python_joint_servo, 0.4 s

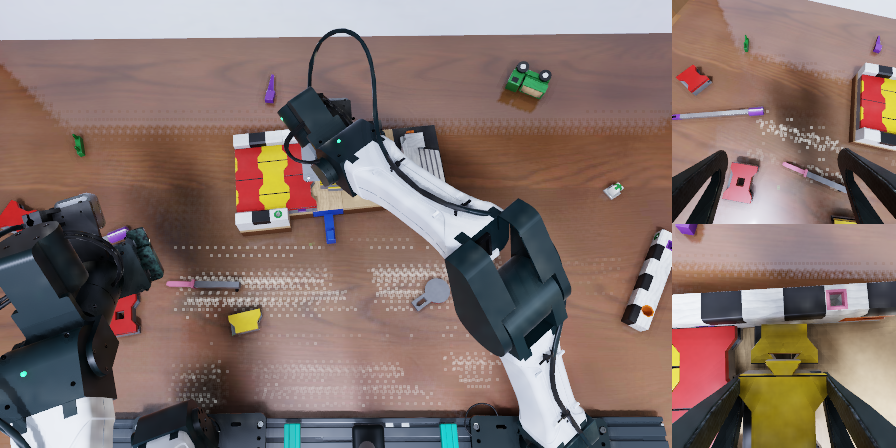R joints 40 130 105 -39 16 32, 451 52 72, 51 5 -86, 7 -100 -1, 52. L joints 18 48 45 -42 0 0, 245 339 212, 68 25 -69, 33 -94 -1, 80. Camera 54 30 794, 35 2 -93, 0 -100 -2
right.servo_j([0.697, 2.274, 1.841, -0.679, 0.283, 0.551])
right.gripper.move(0.052)
left.servo_j([0.319, 0.839, 0.789, -0.732, 0.005, 0.005])
left.gripper.move(0.080)

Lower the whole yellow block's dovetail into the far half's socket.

right.servo_j([0.697, 2.284, 1.855, -0.682, 0.297, 0.550])
right.gripper.move(0.011)
